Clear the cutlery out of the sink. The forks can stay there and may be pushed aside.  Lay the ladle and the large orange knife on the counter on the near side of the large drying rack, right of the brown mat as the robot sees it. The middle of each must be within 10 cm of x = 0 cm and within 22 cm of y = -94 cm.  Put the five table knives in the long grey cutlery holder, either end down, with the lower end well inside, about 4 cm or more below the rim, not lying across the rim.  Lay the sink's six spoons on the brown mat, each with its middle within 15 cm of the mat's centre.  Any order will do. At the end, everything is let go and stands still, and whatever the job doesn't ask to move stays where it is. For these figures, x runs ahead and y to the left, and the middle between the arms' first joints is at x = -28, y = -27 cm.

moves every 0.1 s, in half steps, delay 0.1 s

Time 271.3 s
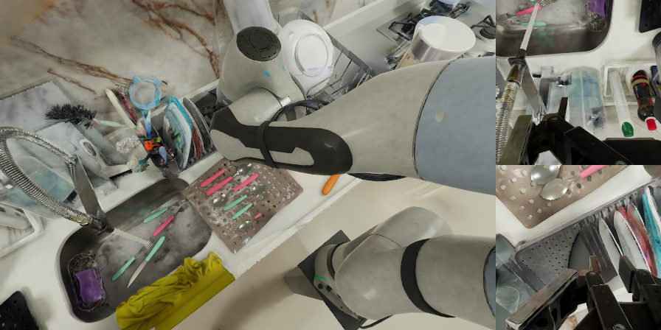C563 R482646351475594523404479480027e571542255 L387609236471588538418497443088e487569124

R376626402456530509500
R375628404456532509500
R376622412457530508500
R378618419461528506500
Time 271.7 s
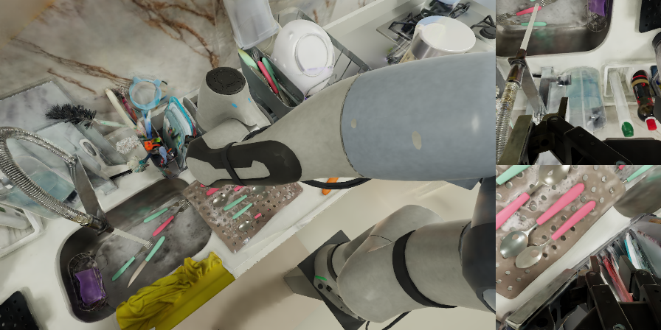C563 R468664335474596508403474501027e561543264 L387609236471588538418497443088e487569124

R382616424462528504500
R383616425463528502500
R385618427466528502500
R387620428468528499500
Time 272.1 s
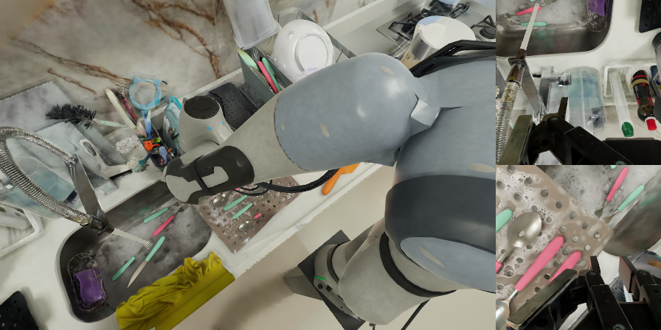C563 R455679322475597496405476518027e549547275 L387609236471588538418497443088e487569124

R388624426470526497500
R389626427471526496500
R390630430475526494500
R391634431479526492500
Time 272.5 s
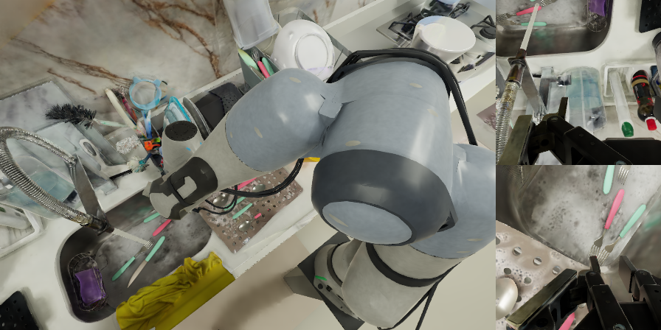C563 R442695311476596487407482533027e535555283 L387609236471588538418497443088e487569124

R395640437483524490500
R399644442487522488500
R403644445492520487500
R406644449496518485500
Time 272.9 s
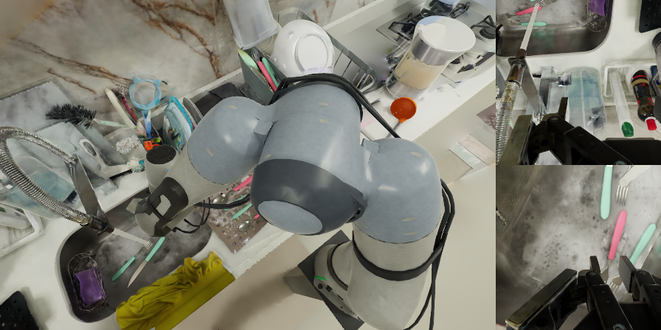C563 R430711300480596481411490545027e519567287 L387609236471588538418497443088e487569124

R415636454504512485500
R421626459508508483500
R438606466509504484500
R451588476511502486500
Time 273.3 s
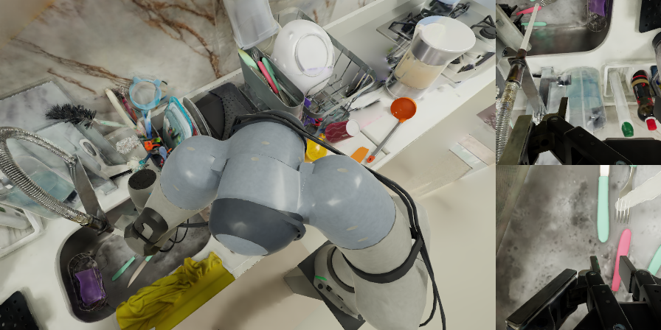C563 R419728291485597483414496551027e506581283 L387609236471588538418497443088e487569124

R468562489508500489500
R483542500506498492500
R492528507502498494500
R498522509
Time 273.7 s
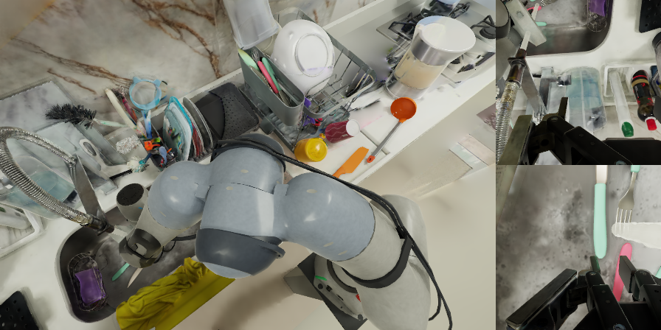C563 R414734288488598486415497552027e500588277 L387609236471588538418497443088e487569124

R502522507
R503524502
R500524500
R498520499
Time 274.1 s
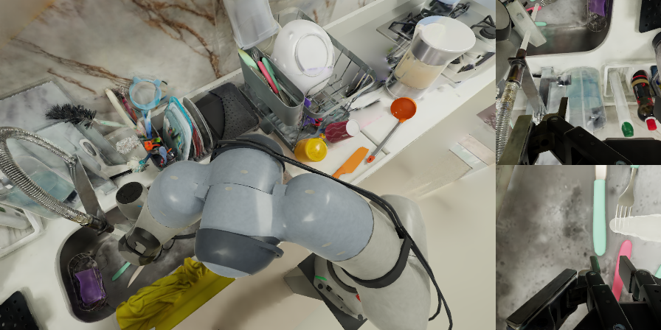C563 R414735289489598486415498552027e500589278 L387609236471588538418497443088e487569124

R497512498
R497504498
hold
R500494500
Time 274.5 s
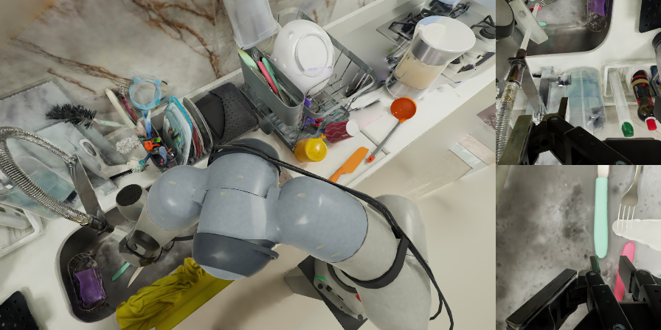C563 R414738289490599486414499552027e499591277 L387609236471588538418497443088e487569124

R502494501
R503496502
R504496501
R503496500
R504496498
R504496498
R504496498
R501518496
R499540492
R496560489
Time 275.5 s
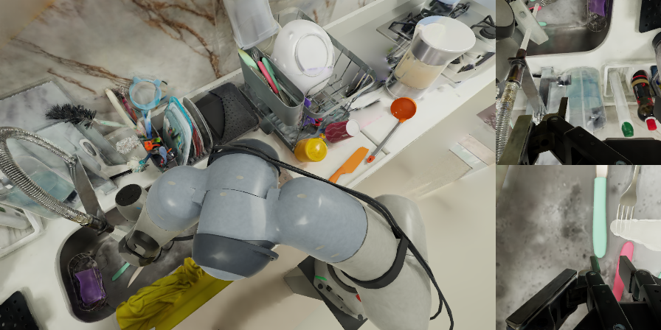C563 R414738289490599487414499552027e498592277 L387609236471588538418497443088e487569124

R491578488
R484574488
R479562492
R475548494501500506500
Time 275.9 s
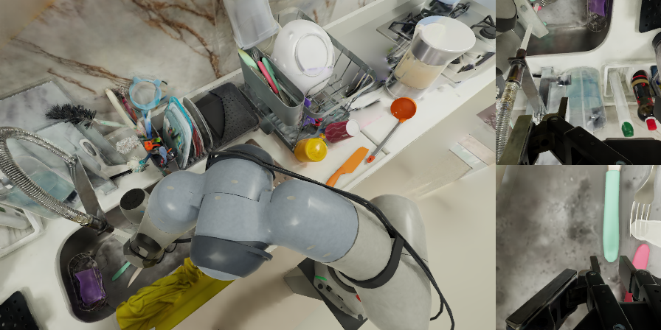C563 R416745288493599486414501551027e497596277 L387609236471588538418497443088e487569124

R476536495501500506500
R476530495501500506500
R479530494501502506500
R481532496501502506500
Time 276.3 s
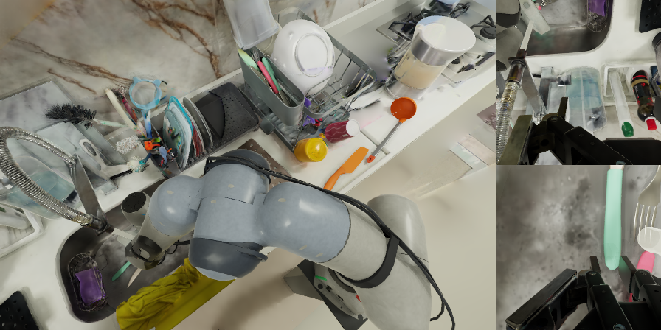C563 R415749287493599486414501551027e495600277 L387609236471588538418497443088e487569124

R481534496501502506500
R482530497501502506500
R482524497501502506500
R484518495501502506500
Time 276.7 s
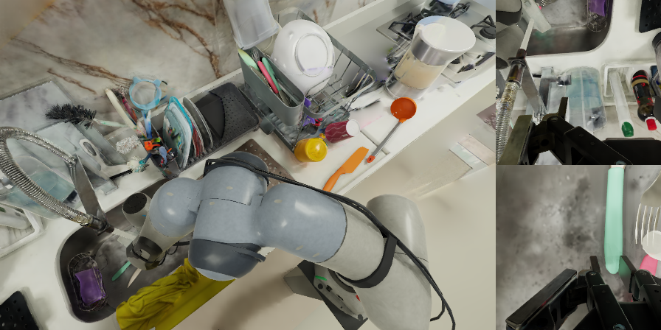C563 R414751287493599486414501551027e495602277 L387609236471588538418497443088e487569124

R484514495501502506500
R484514495
R488514496
R492512497
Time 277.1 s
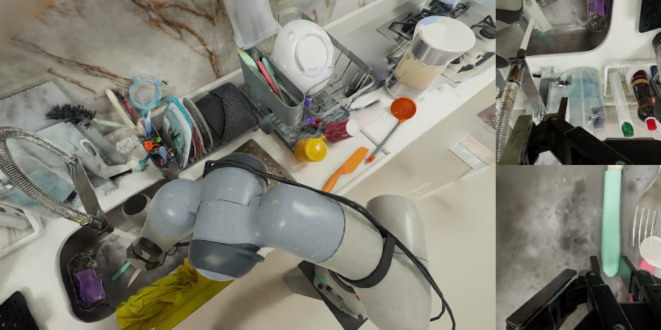C563 R413752287491599487414499551027e494603277 L387609236471588538418497443088e487569124

R496508499
hold
hold
R500500500500500500500
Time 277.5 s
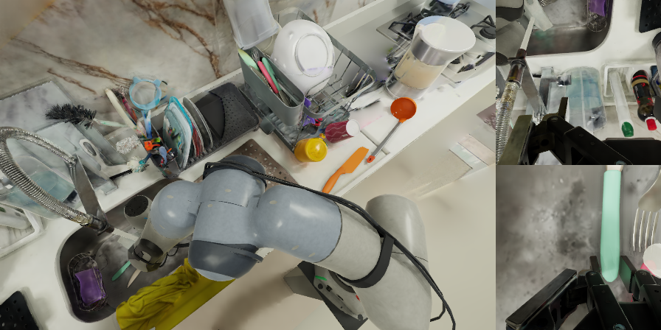C563 R412754287490599487414498551027e494605277 L387609236471588538418497443088e487569124

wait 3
R501500498500500500473
R503500500500500500473
R503500500500500500475
R504502501500500500483
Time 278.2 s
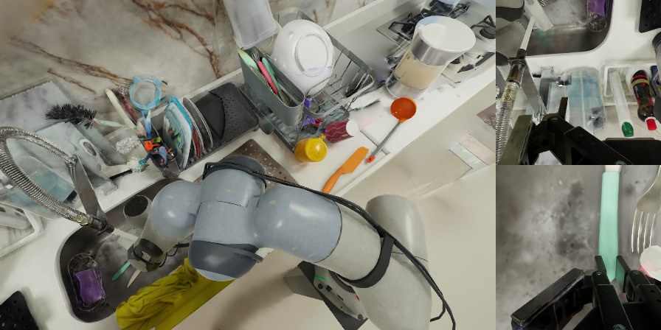C563 R412754287490599487414498551017e494605277 L387609236471588538418497443088e487569124

R504502501500500500483
R504502501500500500483
R504502501
R504502501
R504502501
R504502501
R504502501
R504502501
R504502501
R504502501
R504502501
R504502501
R504502501
R504502501
R504502501
R504502501
R504502501
R504502501
R504502501
R506482502
R506462502497500500490
R514432508494496505490
R520400513491494508490
R538362526488488513490
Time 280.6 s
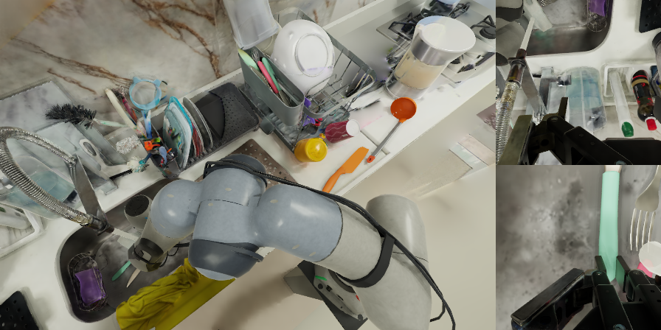C563 R412753287489598487414497551017e495603278 L387609236471588538418497443088e487569124

R554334538488482516490
R574322548490476517490
R588320553492472517490
R601318555495470516490
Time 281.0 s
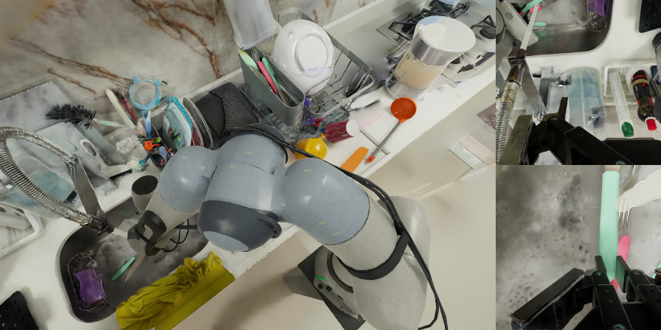C563 R416735294482596481411492544017e503589287 L387609236471588538418497443088e487569124

R607316557500466517490
R610316560504466515490
R613316559506464515490
R613316562509464512490
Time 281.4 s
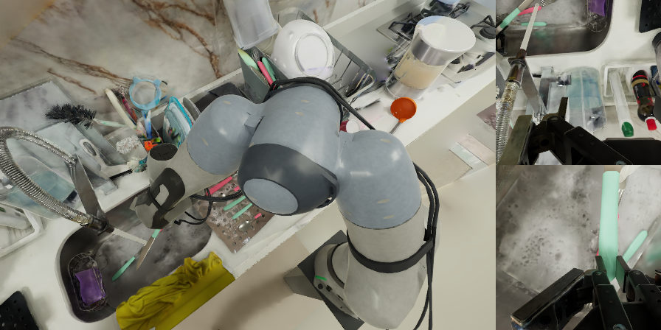C563 R428713306475594479406482530017e520570293 L387609236471588538418497443088e487569124

R612316561513464510490
R611318563517466508490
R608320563521466506490
R607322565524468505490
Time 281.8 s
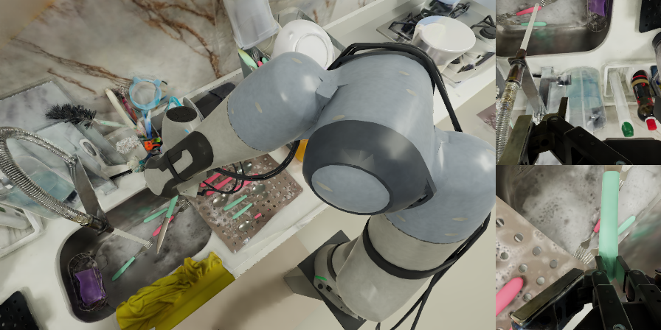C563 R442689319473594481404475512017e538555288 L387609236471588538418497443088e487569124

R604322565525468504490
R606326569527468500490
R606328572530468500490
R608330576531468498490
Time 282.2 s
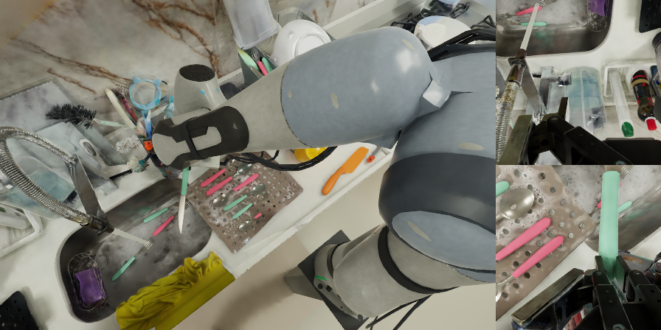C563 R454665331472595488404471493017e552546275 L387609236471588538418497443088e487569124

R610334580532468497490
R611336583534470495490
R607336585535470496490
R603336587535470496490
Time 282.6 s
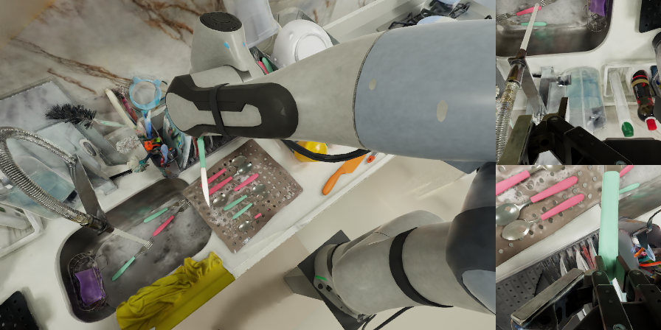C563 R468643345472596500407473475017e563542263 L387609236471588538418497443088e487569124

R600338587535470496490
R595350583534474495490
R589360579532476494490
R582374571530478493490
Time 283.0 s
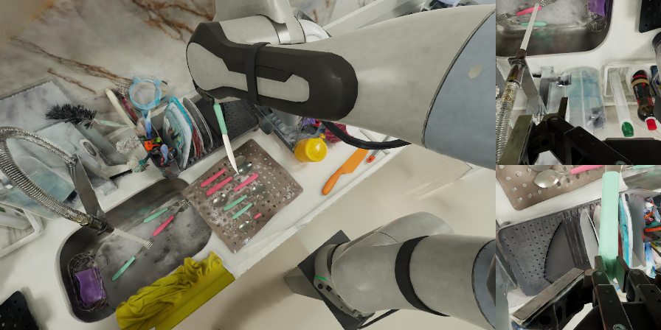C563 R481623360471595514412479458017e569542255 L387609236471588538418497443088e487569124

R577384567528480493490
R577390567528482493490
R577392570528482496490
R579398574528484496490
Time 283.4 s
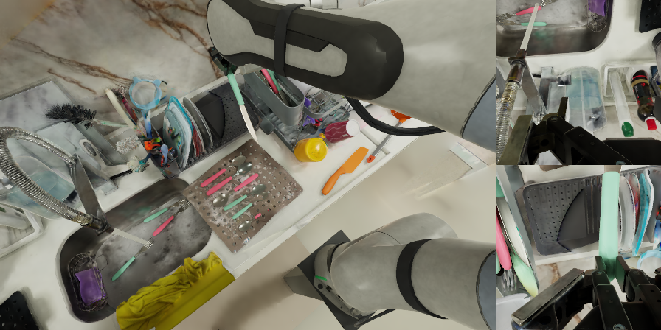C563 R490609372470592524416486448017e571542253 L387609236471588538418497443088e487569124

R579400579530486497490
R575412583528488499490
R569422584526490499490
R560438580520492500490
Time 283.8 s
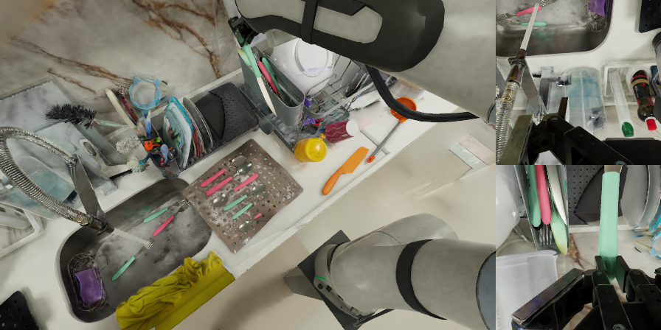C563 R500598384467588535420493441017e573542254 L387609236471588538418497443088e487569124

R550450577517494500490
R535462571512494501490
R527468565509496502490
R512474547505496504490
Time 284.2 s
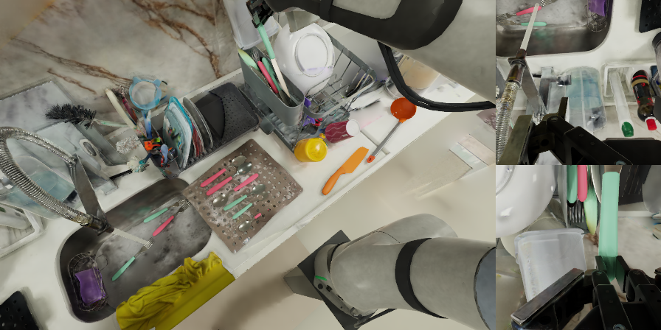C563 R508593394466585541421498439017e574542256 L387609236471588538418497443088e487569124

R506474529
R501474516
R498474509
R498472506
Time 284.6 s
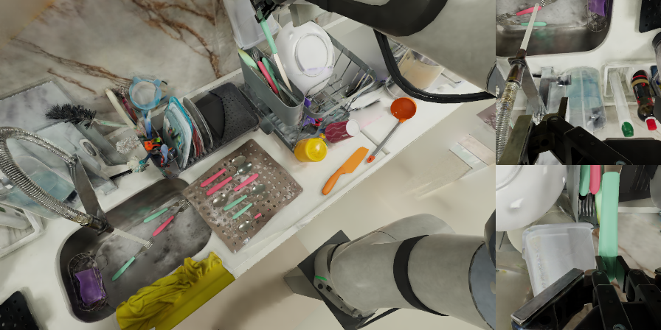C563 R509593398466584542421499438017e573542259 L387609236471588538418497443088e487569124

R499474504
R502478504
R503488502
R503496500
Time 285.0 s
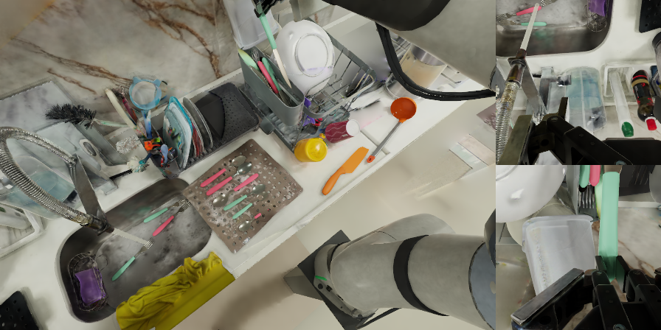C563 R509590399464583543422498438017e573542259 L387609236471588538418497443088e487569124

hold
hold
hold
hold
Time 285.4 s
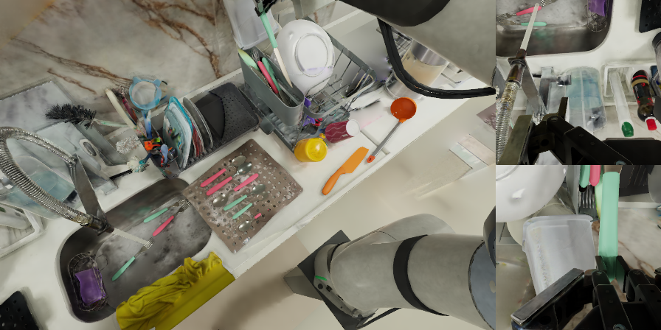C563 R509589399464583542422498437017e573542259 L387609236471588538418497443088e487569124

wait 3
R504516495
R506534492
R510552487
R512564484
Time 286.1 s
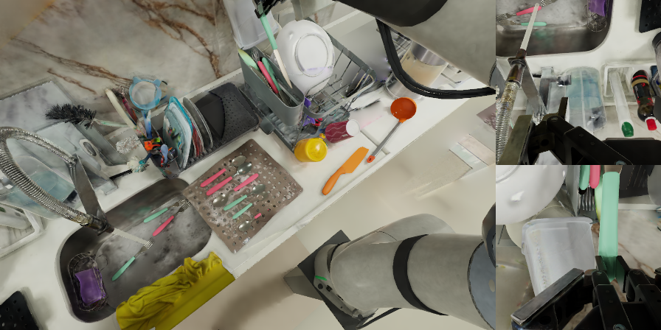C563 R509591399464584541422498437017e573542260 L387609236471588538418497443088e487569124

R514568485
R514568481
R516566479
R515564476
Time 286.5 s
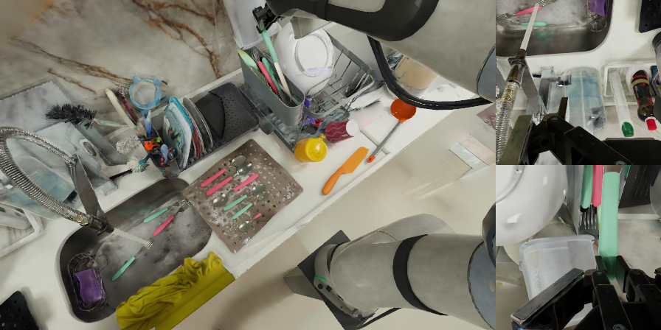C563 R511601398464584540422497437017e573542260 L387609236471588538418497443088e487569124

R515562474
R514562471
R513556470
R512550471
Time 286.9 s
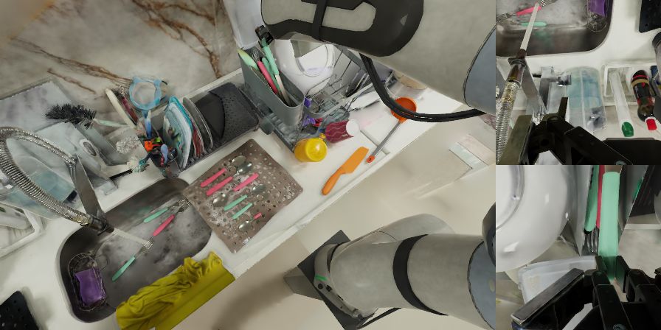C563 R512611397465585540422497437017e573542260 L387609236471588538418497443088e487569124

R509540472
R508536473
R504522475
R501510476
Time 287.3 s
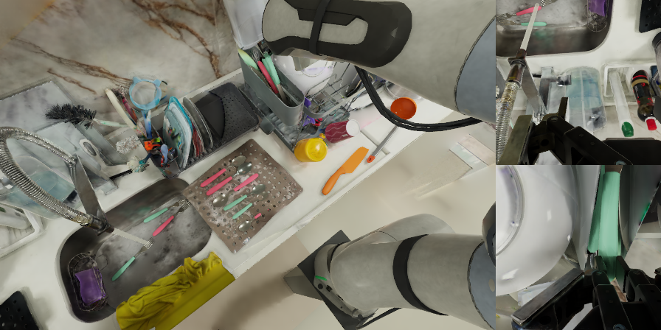C563 R514618396465585540422498438017e573542260 L387609236471588538418497443088e487569124

R498502479
R496498479506500502490
R496498479506500502490
R496498479506500502490
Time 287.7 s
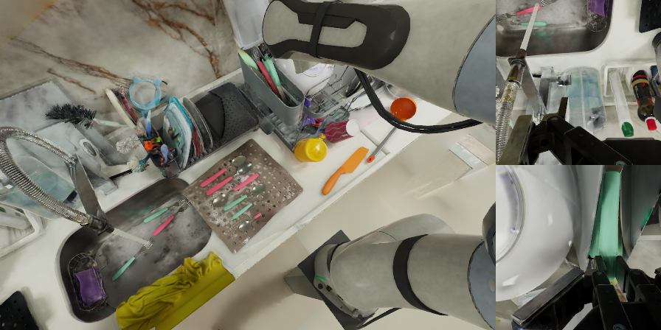C563 R514619396465585540422498438017e573542260 L387609236471588538418497443088e487569124

R498498479
R500496483
R503496490
R504496495
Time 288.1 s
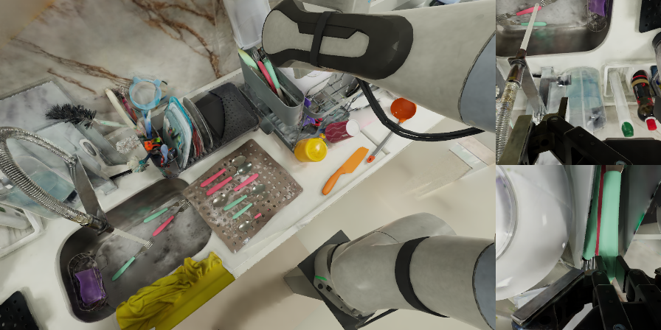C563 R514619393464583542422499437017e574542258 L387609236471588538418497443088e487569124

hold
R499500504
R499502504
R499502504
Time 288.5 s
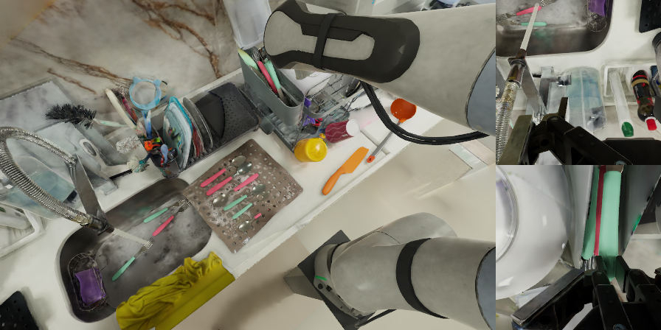C563 R514619392464583543422498437017e575542256 L387609236471588538418497443088e487569124

R499502504
R499502504
R499502504
R499502504
R499502504
R499502504498500499527
R499502504498500499527
R499502504498500499527
R499502504498500499517
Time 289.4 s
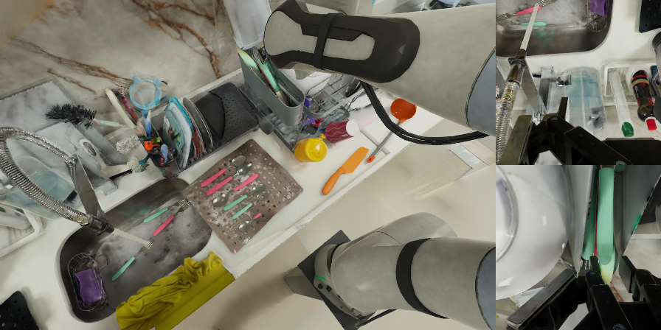C563 R514619392464583543422498437033e575542256 L387609236471588538418497443088e487569124

R499502504498500499505
R499502504
hold
hold
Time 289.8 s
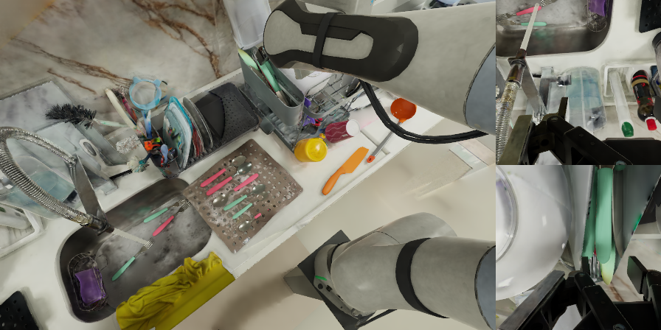C563 R514619393464583542422498438044e575542257 L387609236471588538418497443088e487569124

hold
hold
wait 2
R506480495
R511460488
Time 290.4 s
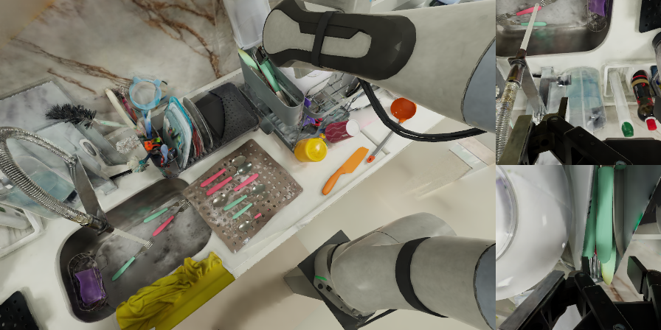C563 R514619393465584542422498437044e575542257 L387609236471588538418497443088e487569124

R520428470
R532400451
R541388426
R545386406
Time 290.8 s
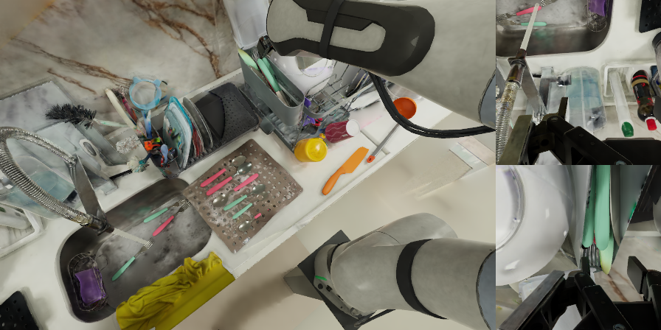C563 R515611392465584541422498437044e576542254 L387609236471588538418497443088e487569124

R541410408
R533434420
R522468444
R513494462
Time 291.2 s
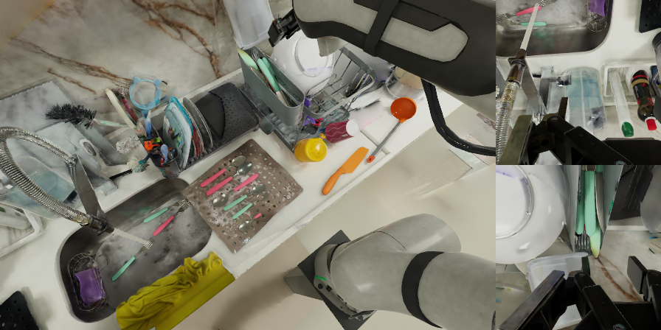C563 R520596382464584541422498437044e581544242 L387609236471588538418497443088e487569124

R508508476
R506512482
R505508484
R504504485
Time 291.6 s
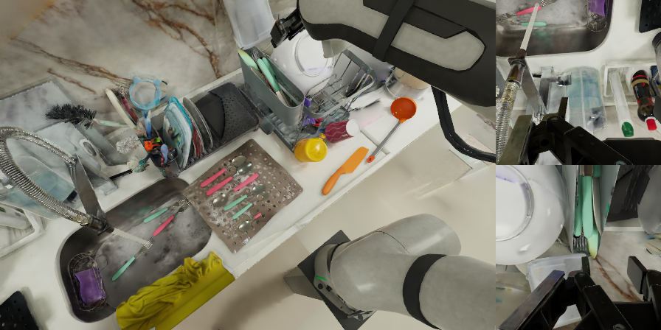C563 R521595380464584541422497437044e582545240 L387609236471588538418497443088e487569124

R504502485
R502498487
R502496491
R501496496
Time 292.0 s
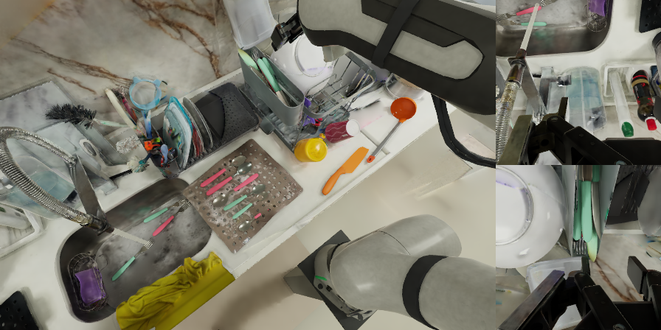C563 R522596378465584541422498437044e582545238 L387609236471588538418497443088e487569124

hold
R499500504
R498502506
R498502506
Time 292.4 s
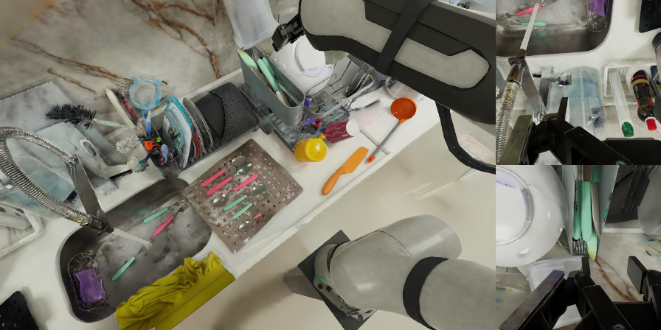C563 R522596377465584542422499438044e583546236 L387609236471588538418497443088e487569124

R496500505
R496500505
R496500505
R496500505
R496500505
R496500505
R496500505
R496500505
R496500505
R496500505
R496500505
R498498503
R498498503
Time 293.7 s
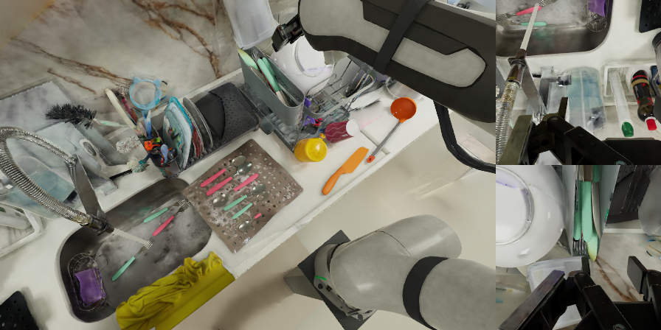C563 R522596378465584542422499438044e582546237 L387609236471588538418497443088e487569124

hold
hold
hold
hold
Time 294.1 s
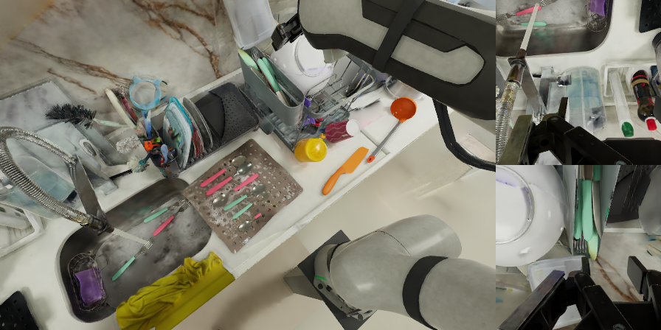C563 R522596378465584542422499438044e582546237 L387609236471588538418497443088e487569124

done
